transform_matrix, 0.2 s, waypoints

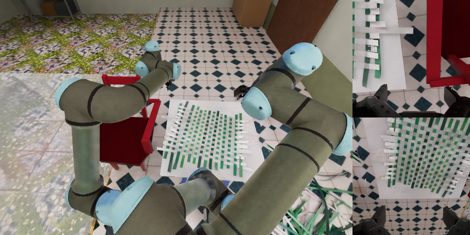R 380 -293 430, 49 1 -87, 2 100 2, 87. L 724 122 179, 9 -7 -99, 15 99 -5, 87. Camera -127 -23 908, 64 4 -77, 4 -100 -1
right matrix: -0.872 0.020 0.489 0.380 0.027 1.000 0.007 -0.293 -0.488 0.020 -0.872 0.430; gripper: 0.087
left matrix: -0.985 0.145 0.092 0.724 0.140 0.988 -0.067 0.122 -0.101 -0.053 -0.994 0.179; gripper: 0.087

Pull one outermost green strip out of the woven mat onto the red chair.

left matrix: -0.985 0.165 0.041 0.738 0.164 0.986 -0.035 0.042 -0.047 -0.028 -0.999 0.112
